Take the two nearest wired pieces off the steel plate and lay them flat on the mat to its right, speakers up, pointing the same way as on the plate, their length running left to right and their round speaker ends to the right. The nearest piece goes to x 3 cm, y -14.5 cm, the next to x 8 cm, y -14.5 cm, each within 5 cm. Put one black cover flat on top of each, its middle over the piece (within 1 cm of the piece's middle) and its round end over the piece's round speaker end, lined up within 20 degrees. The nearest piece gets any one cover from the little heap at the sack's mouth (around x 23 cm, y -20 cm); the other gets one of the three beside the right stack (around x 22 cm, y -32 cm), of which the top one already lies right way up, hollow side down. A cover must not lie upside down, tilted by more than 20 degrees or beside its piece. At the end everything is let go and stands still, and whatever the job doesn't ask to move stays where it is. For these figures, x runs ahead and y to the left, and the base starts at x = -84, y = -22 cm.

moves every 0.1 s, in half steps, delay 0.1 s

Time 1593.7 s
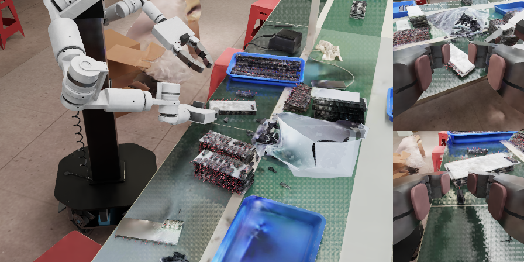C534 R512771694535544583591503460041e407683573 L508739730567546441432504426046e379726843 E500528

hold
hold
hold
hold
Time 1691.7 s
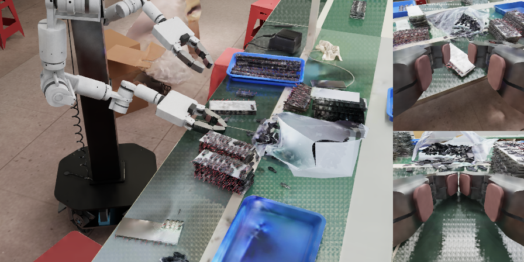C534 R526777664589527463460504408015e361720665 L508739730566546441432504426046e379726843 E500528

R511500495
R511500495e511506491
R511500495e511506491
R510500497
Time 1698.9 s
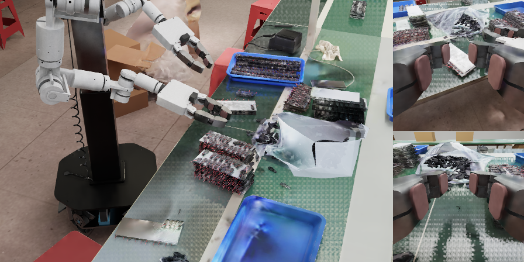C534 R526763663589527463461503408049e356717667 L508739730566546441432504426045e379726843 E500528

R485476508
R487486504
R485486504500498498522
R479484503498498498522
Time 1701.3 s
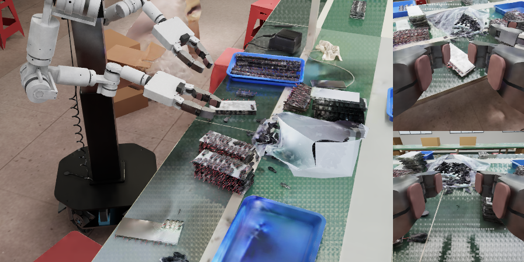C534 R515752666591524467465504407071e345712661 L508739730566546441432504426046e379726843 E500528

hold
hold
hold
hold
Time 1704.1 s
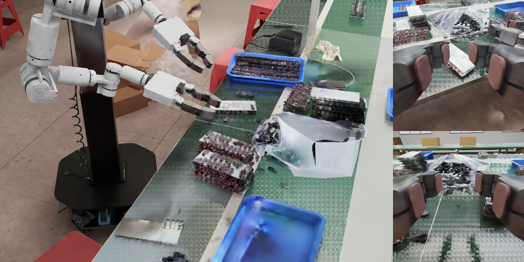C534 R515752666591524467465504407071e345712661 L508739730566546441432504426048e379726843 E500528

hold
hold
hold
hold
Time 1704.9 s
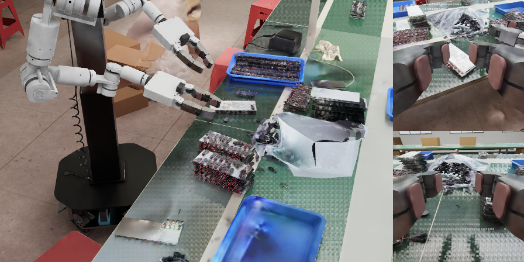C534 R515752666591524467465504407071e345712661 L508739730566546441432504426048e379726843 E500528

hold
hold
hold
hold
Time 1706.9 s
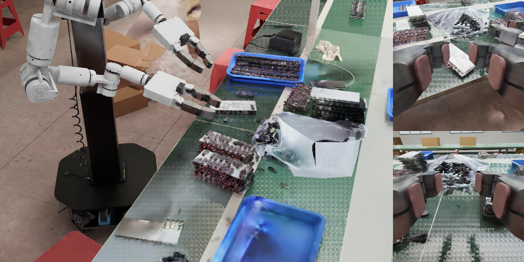C534 R515752666591524467465504407071e345712661 L508739730566546441432504426046e379726843 E500528

hold
hold
hold
hold
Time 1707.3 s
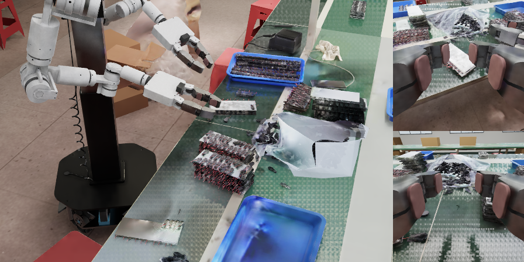C534 R515752666591524467465504407071e345712661 L508739730566546441432504426046e379726843 E500528

hold
hold
hold
hold
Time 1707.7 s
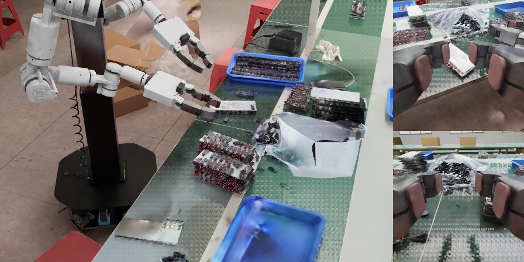C534 R515752666591524467465504407071e345712661 L508739730566546441432504426046e379726843 E500528

hold
hold
hold
hold
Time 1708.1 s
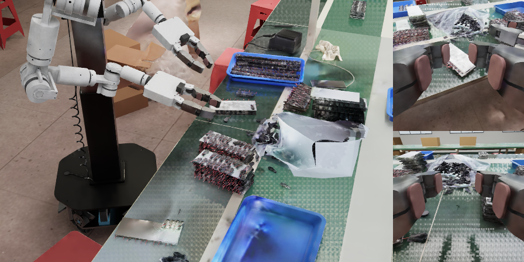C534 R515752666591524467465504407071e345712661 L508739730566546441432504426046e379726843 E500528

hold
hold
hold
hold
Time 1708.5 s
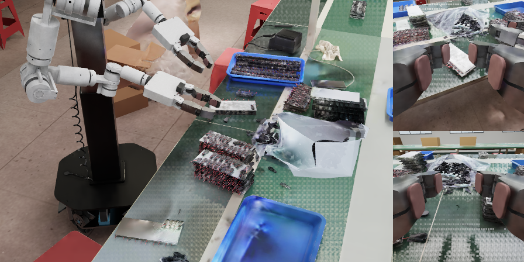C534 R515752666591524467465504407071e345712661 L508739730566546441432504426046e379726843 E500528

hold
hold
hold
hold
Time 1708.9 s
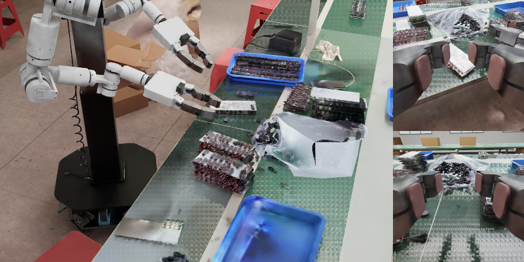C534 R515752666591524467465504407071e345712661 L508739730566546441432504426045e379726843 E500528

hold
hold
hold
hold
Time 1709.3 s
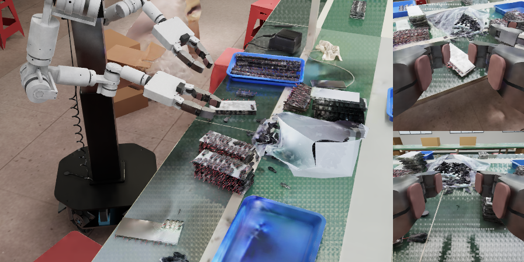C534 R515752666591524467465504407071e345712661 L508739730566546441432504426045e379726843 E500528

hold
hold
hold
hold
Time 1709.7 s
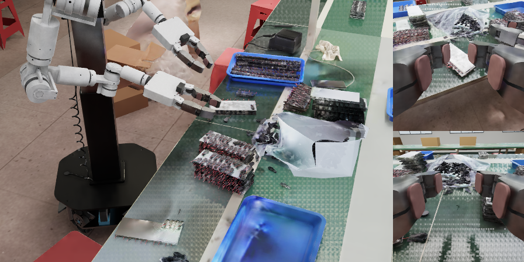C534 R515752666591524467465504407071e345712661 L508739730566546441432504426045e379726843 E500528

hold
hold
hold
hold
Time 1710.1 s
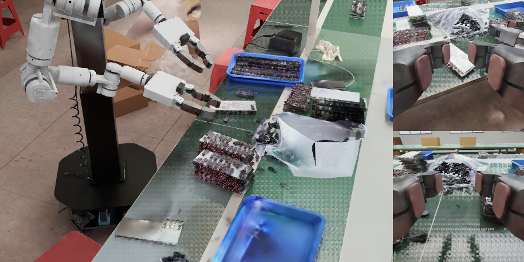C534 R515752666591524467465504407071e345712661 L508739730566546441432504426045e379726843 E500528

hold
hold
hold
hold
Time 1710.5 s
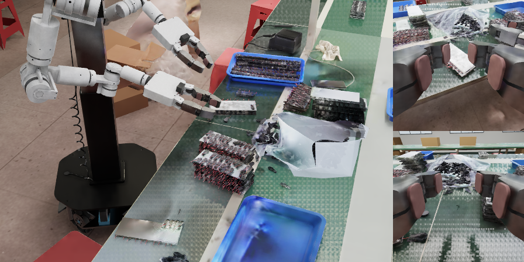C534 R515752666591524467465504407071e345712661 L508739730566546441432504426045e379726843 E500528

hold
hold
hold
hold
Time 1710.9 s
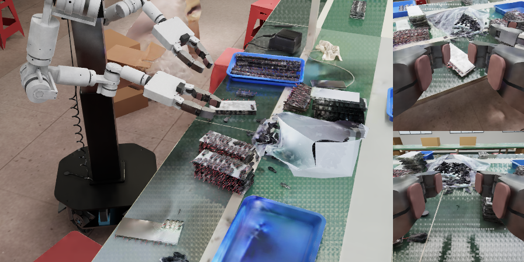C534 R515752666591524467465504407071e345712661 L508739730566546441432504426046e379726843 E500528

hold
hold
hold
hold
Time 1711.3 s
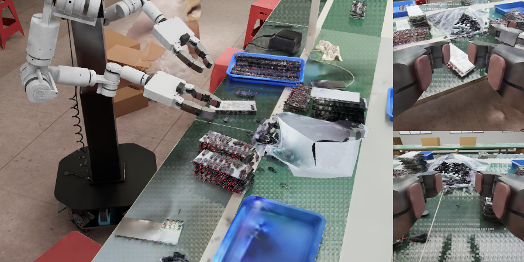C534 R515752666591524467465504407071e345712661 L508739730566546441432504426046e379726843 E500528

hold
hold
hold
hold
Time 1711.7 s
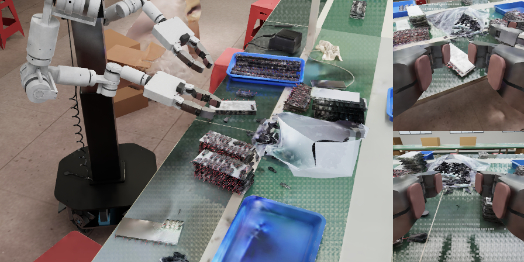C534 R515752666591524467465504407071e345712661 L508739730566546441432504426046e379726843 E500528

hold
hold
hold
hold
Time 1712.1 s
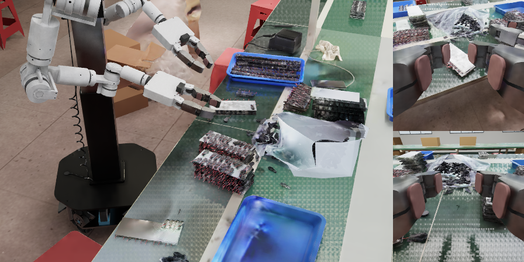C534 R515752666591524467465504407071e345712661 L508739730566546441432504426046e379726843 E500528

hold
hold
hold
hold
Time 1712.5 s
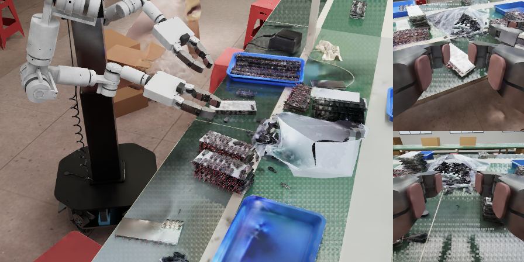C534 R515752666591524467465504407071e345712661 L508739730566546441432504426047e379726843 E500528

hold
hold
hold
hold
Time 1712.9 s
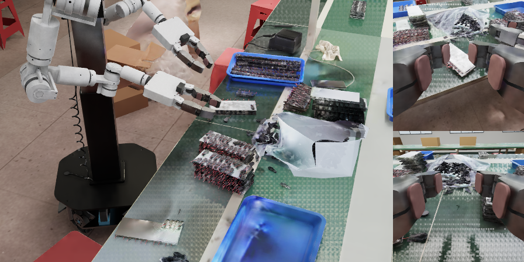C534 R515752666591524467465504407071e345712661 L508739730566546441432504426047e379726843 E500528

hold
hold
hold
hold
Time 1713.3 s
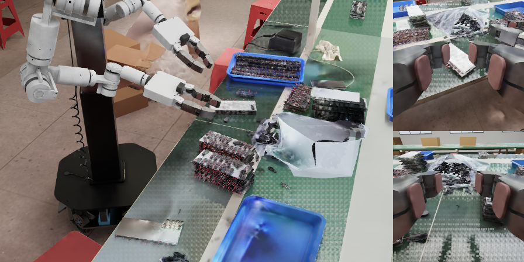C534 R515752666591524467465504407071e345712661 L508739730566546441432504426047e379726843 E500528

hold
hold
hold
hold
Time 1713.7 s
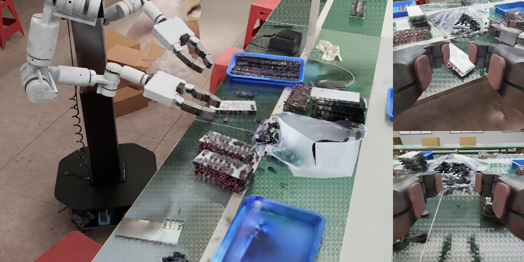C534 R515752666591524467465504407071e345712661 L508739730566546441432504426047e379726843 E500528

hold
hold
hold
hold
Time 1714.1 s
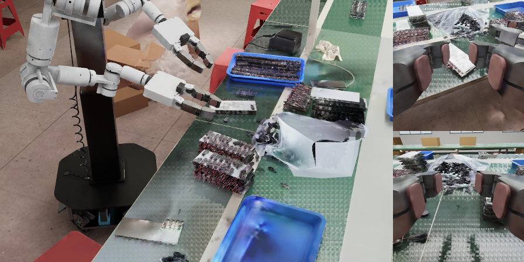C534 R515752666591524467465504407071e345712661 L508739730566546441432504426048e379726843 E500528

hold
hold
hold
hold
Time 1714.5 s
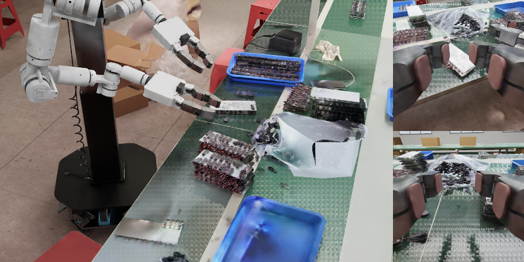C534 R515752666591524467465504407071e345712661 L508739730566546441432504426048e379726843 E500528

hold
hold
hold
hold
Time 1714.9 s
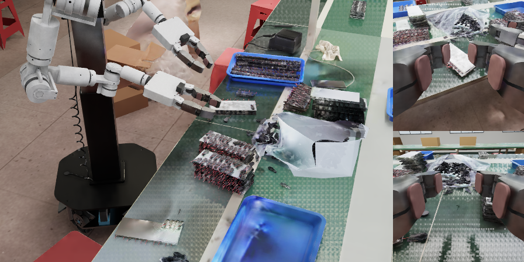C534 R515752666591524467465504407071e345712661 L508739730566546441432504426045e379726843 E500528

done
